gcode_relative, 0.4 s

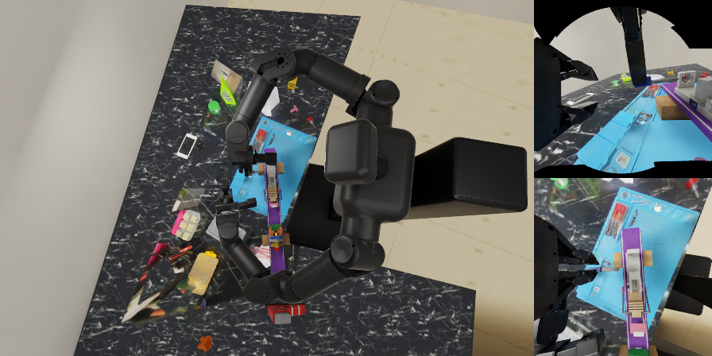R 377 -19 108, -3 -1 -100, -22 98 -1, 12. L 490 2 90, 35 -87 -34, -1 36 -93, 54. Camera 245 211 1259, 4 -19 -98, -98 -21 0

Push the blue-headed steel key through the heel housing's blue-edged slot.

T1 G91 G1 X-5.0 Y17.2 Z-12.5 A0.1 B-0.1 C2.4 S4.8
T2 G91 G1 X0.0 Y0.0 Z0.0 A0.0 B0.0 C0.0 S53.8
